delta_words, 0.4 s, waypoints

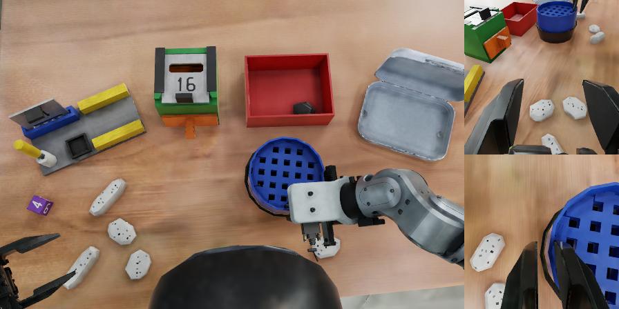R 92 605 67, -63 78 -5, -7 0 100, 12. L -231 547 -1, 85 29 43, 43 7 -90, 49. Camera 689, 0 97 25, 100 0 0

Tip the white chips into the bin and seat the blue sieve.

R left 1 up 4 away 1 tipaway 0 close 12 L right 0 tipaway 0 open 1
